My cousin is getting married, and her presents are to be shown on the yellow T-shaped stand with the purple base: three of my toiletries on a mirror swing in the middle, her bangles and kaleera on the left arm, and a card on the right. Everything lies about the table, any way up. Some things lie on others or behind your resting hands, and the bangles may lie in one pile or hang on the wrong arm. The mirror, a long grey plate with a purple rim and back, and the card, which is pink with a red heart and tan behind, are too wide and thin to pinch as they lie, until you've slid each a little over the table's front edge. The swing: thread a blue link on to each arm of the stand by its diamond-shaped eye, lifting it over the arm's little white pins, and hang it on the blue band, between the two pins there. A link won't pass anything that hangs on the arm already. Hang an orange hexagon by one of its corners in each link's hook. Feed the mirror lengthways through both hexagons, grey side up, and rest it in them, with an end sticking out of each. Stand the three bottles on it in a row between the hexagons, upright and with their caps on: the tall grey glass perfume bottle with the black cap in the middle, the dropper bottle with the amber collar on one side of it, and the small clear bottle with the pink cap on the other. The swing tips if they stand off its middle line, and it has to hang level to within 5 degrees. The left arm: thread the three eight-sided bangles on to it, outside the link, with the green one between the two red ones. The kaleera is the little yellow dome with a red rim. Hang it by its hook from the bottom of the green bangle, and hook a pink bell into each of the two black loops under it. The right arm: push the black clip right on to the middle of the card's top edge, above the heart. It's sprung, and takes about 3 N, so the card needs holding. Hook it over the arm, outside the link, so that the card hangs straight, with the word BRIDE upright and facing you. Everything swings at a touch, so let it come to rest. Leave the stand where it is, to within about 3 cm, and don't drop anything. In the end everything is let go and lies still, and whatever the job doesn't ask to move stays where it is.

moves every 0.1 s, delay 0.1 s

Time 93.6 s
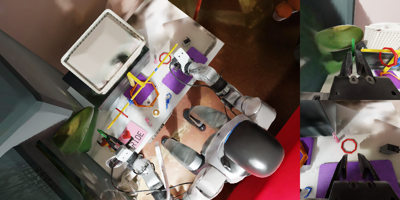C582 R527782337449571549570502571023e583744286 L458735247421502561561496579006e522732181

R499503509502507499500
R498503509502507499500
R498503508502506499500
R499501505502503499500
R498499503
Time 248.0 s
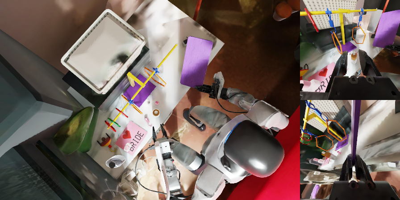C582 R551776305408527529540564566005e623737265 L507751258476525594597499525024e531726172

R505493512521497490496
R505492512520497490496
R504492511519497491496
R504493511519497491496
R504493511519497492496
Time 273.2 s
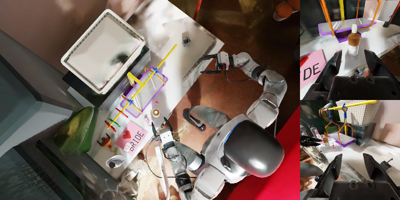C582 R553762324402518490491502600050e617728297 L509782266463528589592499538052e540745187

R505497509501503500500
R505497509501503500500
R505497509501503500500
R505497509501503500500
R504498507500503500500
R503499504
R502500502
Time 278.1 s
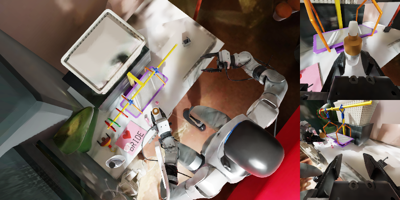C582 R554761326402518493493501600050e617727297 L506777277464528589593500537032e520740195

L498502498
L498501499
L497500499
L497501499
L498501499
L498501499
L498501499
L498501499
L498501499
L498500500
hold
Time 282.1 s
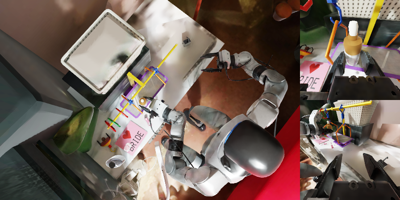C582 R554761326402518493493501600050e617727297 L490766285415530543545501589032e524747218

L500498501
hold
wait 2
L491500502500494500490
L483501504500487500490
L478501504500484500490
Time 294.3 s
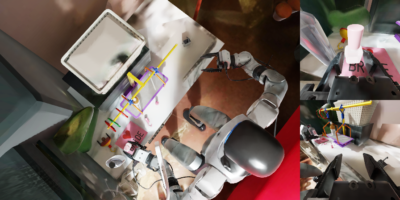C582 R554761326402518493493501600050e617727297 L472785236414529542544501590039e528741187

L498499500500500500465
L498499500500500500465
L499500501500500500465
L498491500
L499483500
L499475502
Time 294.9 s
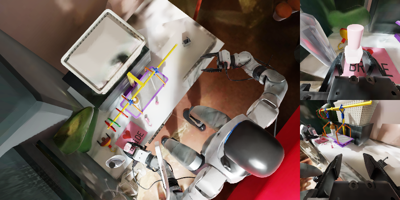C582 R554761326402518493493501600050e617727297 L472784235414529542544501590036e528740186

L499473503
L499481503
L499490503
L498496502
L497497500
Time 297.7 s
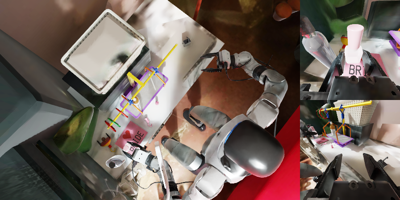C582 R554761326402518493493501600050e617727297 L472777236414529542544500590036e525735182

L526489519498509501490
L528489522498511501490
L529489524497512501490
L524491520498510501490
L523491523499511501490
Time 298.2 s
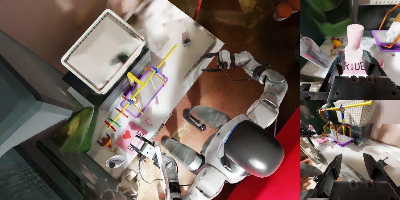C582 R554761326402518493493501600050e617727297 L482772244420531551555503584036e525734181

L524490528500513501490
L524490529500514501490
L525491530500514500490
L526491533500516500490
L524492530500515500490
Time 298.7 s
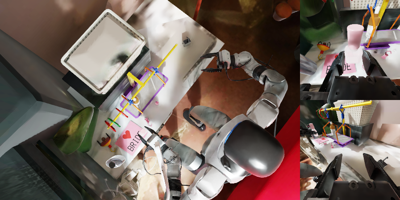C582 R554761326402518493493501600050e617727297 L491769255430531564569504573036e523734183

L525492530500515499490
L526491532501515499490
L524492529501514499490
L521495530500514498490
L520495534500515498490
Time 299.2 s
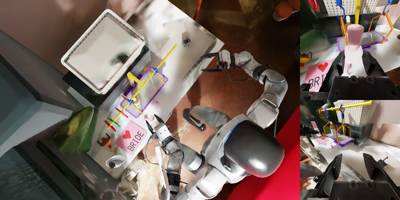C582 R554761326402518493493501600050e617727297 L500765268446531578583503556036e519735188

L517495529501512498490
L512499529501511499490
L507501534500512499490
L505500529500510499490
L500504528500509499490
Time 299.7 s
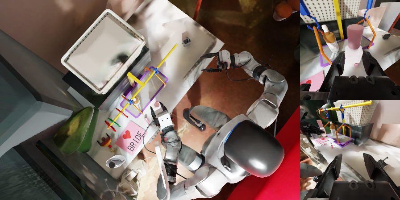C582 R554761326402518493493501600050e617727297 L505763283462530587592502540036e516738197

L497505530501509499490
L495503532501509499490
L496501519501505499490
L496500516501504500490
L496498517502504500490
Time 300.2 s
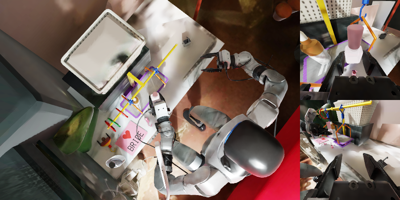C582 R554761326402518493493501600050e617727297 L504766293472531591596501529036e514739206

L496497519502504500490
L496497515502503500490
L497496513502503500490
L497495513503502500490
L498494513503502500490
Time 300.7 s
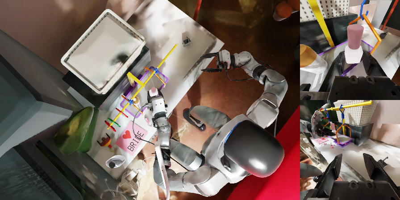C582 R554761326402518493493501600050e617727297 L502767298477532592597501524036e513739210

L498494513503502500490
L497493512503503500490
L498493510503502500490
L498492507
L500491506
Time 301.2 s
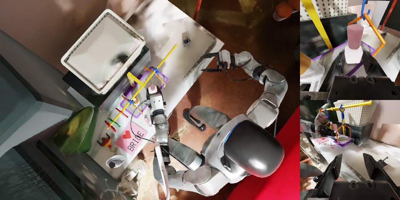C582 R554761326402518493493501600050e617727297 L502768301479531593598500522036e513739213

L500491506
L500491506
L500491506
L500491506
L500491506
L500493504
L500496502
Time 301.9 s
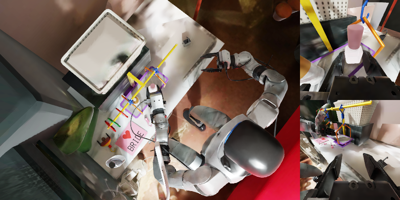C582 R554761326402518493493501600050e617727297 L502767302479530593598500522036e513739214

L500497502
L500497502
L500497502
L500497501
L500497501
L500497501
L500497501
L500497501
L500497501
L500497501
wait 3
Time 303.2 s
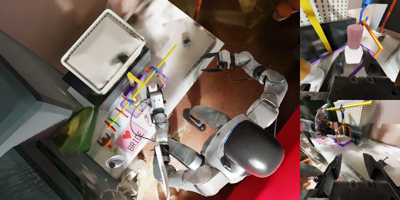C582 R554761326402518493493501600050e617727297 L502766302480529594598500521036e513739214

hold
L497501508
L495502517
L493504519
L493505516
L495505509
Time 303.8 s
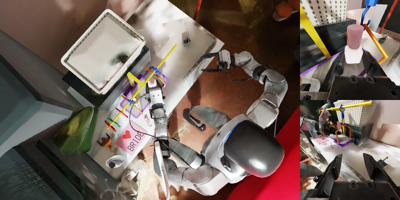C582 R554761326402518493493501600050e617727297 L501766308480529594598499521036e514739219

L497504504
L499503501
L500503501
L501503501
L501504501
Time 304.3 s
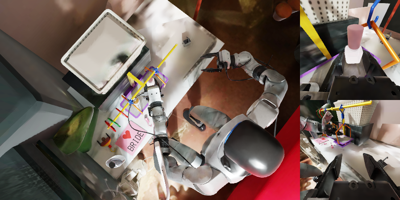C582 R554761326402518493493501600050e617727297 L499767309479529593597499522036e514739221

L502504501
L502506500
L502505500
L502505500
L503504500499501501514
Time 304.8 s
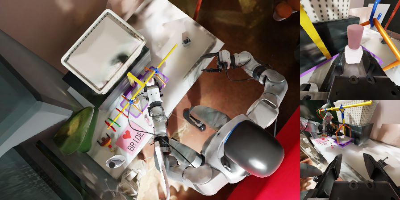C582 R554761326402518493493501600050e617727297 L499768310479529593597498523036e515739222

L503503500499501501512
L503503500499501501509
L504503500
L504503500
L504503500
L505503492
L507502484
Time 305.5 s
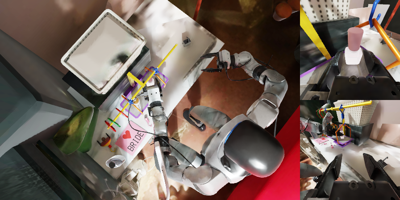C582 R554761326402518493493501600050e617727297 L499768309479528594597498523047e515739221

L508501479
L508500481
L508499484
L506500490
L505501491
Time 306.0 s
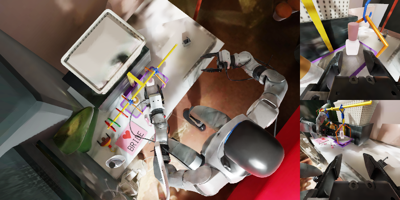C582 R554761326402518493493501600050e617727297 L501768302479529594598499522047e514740214

L503502491
L503503490
L504503491
L503503490
L503502490
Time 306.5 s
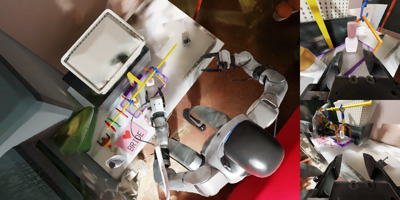C582 R554761326402518493493501600050e617727297 L502767298480529594598499522047e513739210

L502502494
L502503497
L501504498
L501504498
L501504498
L501504498
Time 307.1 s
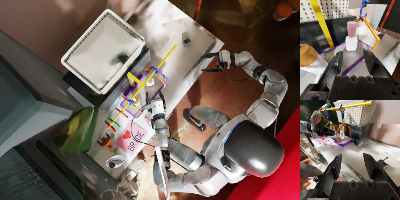C582 R554761326402518493493501600050e617727297 L502767297480529594598499521047e513739208

L501503499
L500502499
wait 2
L506500489499492500500
L512499479499484500500
L516496473499480500500
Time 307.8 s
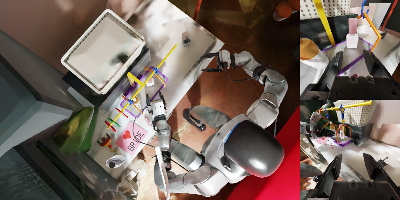C582 R554761326402518493493501600050e617727297 L503768294474530592596499528047e515740207

L513494472500480500500
L505495467500479501515
L499497463501479501515
L492497462501480502508
L487497463502482502500
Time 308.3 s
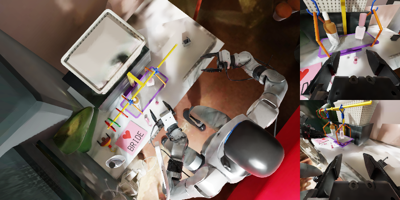C582 R554761326402518493493501600050e617727297 L506768279445531578582500558061e522743198

L487497469502486502500
L486497469502486502500
L485498467502485502500
L485499468502486502500
L485499468502486502500
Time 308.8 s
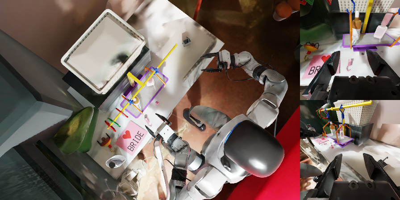C582 R554761326402518493493501600050e617727297 L499768264427528562565500576061e526742190

L483500465502485502500
L485501467501486501500
L485501466501486501500
L484501464501485502500
L485502465500486502500
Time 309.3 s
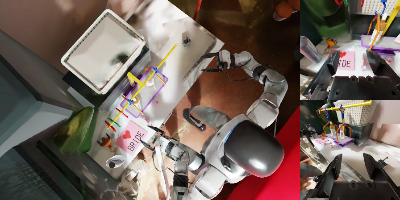C582 R554761326402518493493501600050e617727297 L492768249414525545546499589061e529740185

L483502465500485502500
L482503464500484502500
L483504465500485501500
L481506465500485501500
L482507468499485501500
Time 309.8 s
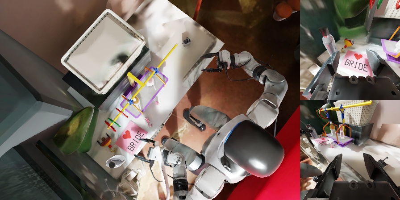C582 R554761326402518493493501600050e617727297 L484768234405521524524499597061e532739182

L483507470499486501500
L491506481499492500500
L492506484499493500500
L493506485499493500500
L492507485498493500500
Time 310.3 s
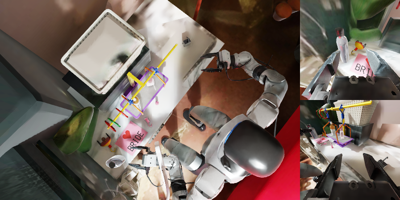C582 R554761326402518493493501600050e617727297 L477769225402518509509499600061e532739182

L493505486498494500500
L494505488499495500500
L495505489499495499500
L496505490499496499500
L496505491499496499500
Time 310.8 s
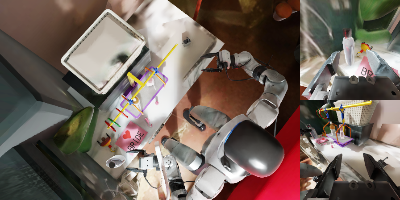C582 R554761326402518493493501600050e617727297 L474770221401516501501499600061e532740183

L496505491499496500500
L498505493499497499500
L500504495
L501504496
L501503497
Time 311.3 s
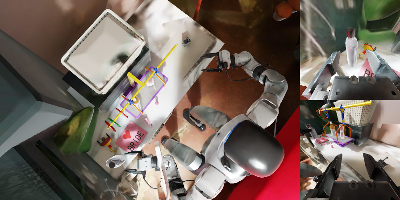C582 R554761326402518493493501600050e617727297 L472770219401516497497499600061e532741184

L501503497
L502503497
L502503497
L501503498
L502503497
L502503497
L502503498
L502503497
L502503497
L502503498
L502503498
L502503498
L501503497
L501503498
L502503498
L502503497
L501503498
L501503498
L501502498
L501502498
L501502498
L492504498
L482506498498501499500
L475508497
L474508495499501500500
L477508495
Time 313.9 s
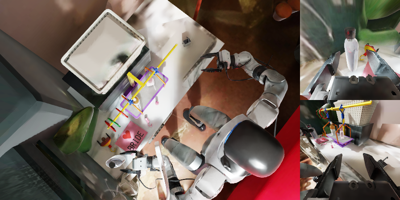C582 R554761326402518493493501600050e617727297 L466772219401517498498500600061e530741185

L481507496
L484506496
L487506496
L492504497
L496502497
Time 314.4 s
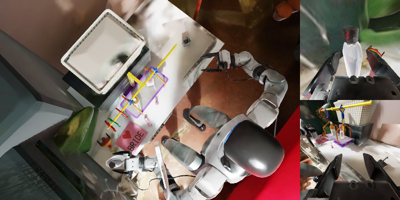C582 R554761326402518493493501600050e617727297 L459774219401516499499500600061e527742188

L498501498499500500460
L499500498499500500460
L499500498500500500460
L499500499500500500460
L499500498500499500460
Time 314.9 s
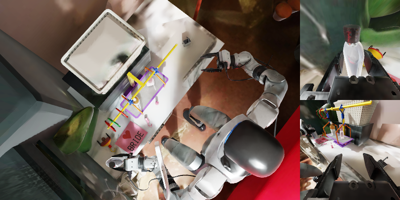C582 R554761326402518493493501600050e617727297 L459774219401516499499500600041e527742188

L499500498500499500460
L499492498
L499484499
L499476500
L498471501
L498479500
